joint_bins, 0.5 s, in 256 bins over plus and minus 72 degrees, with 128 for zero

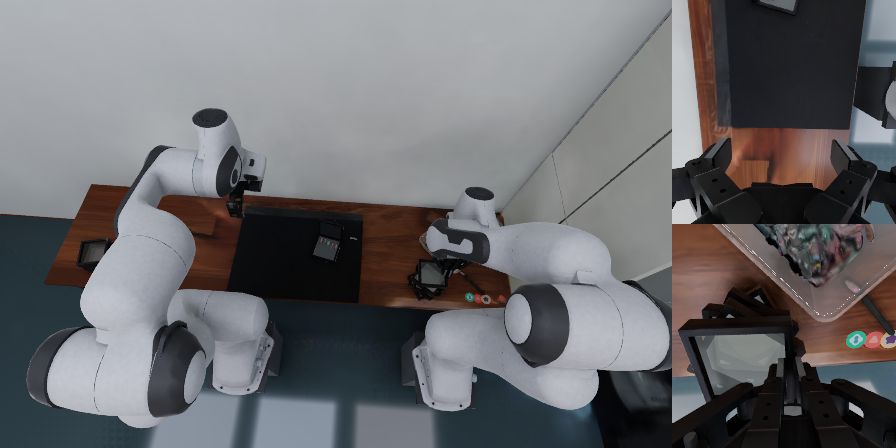R joints 6 -24 -9 -172 -6 133 -40, 239 -315 116, -26 -1 -97, -2 -100 2, 7. L joints 0 -41 -1 -154 1 113 44, 330 309 311, 1 2 -100, -100 0 -1, 85. Camera -178 17 1156, 47 3 -88, 7 -100 1

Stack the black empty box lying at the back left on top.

129 128 126 128 128 128 128 0 128 128 128 128 128 128 128 255
